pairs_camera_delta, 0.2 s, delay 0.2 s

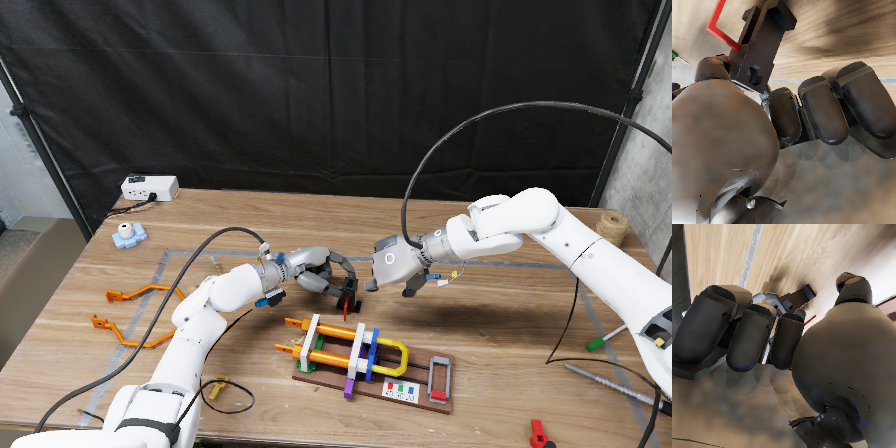R 115 132 942, 12 25 96, 98 15 -16, 49, tips -77 -134 231, -74 -193 232, -31 -138 134, -12 -143 127, 7 -146 125. L 27 138 1002, 70 65 31, 24 -61 75, 33, tips -53 150 220, -54 194 221, -18 147 127, 0 152 117, 17 159 112. Camera 836, 1 -75 -66

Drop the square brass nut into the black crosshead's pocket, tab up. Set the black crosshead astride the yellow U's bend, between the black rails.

R: rotation rx=+0.0 ry=+0.0 rz=+0.1 grip=+3 index index_x=+0 index_y=+0 index_z=+0 | L: position x=-8 y=+0 z=-3 rotation rx=-0.3 ry=-0.5 rz=+0.2 grip=+21 thumb thumb_x=-4 thumb_y=-8 thumb_z=+1 index index_x=-3 index_y=+8 index_z=+1 ring ring_x=+0 ring_y=+0 ring_z=+0
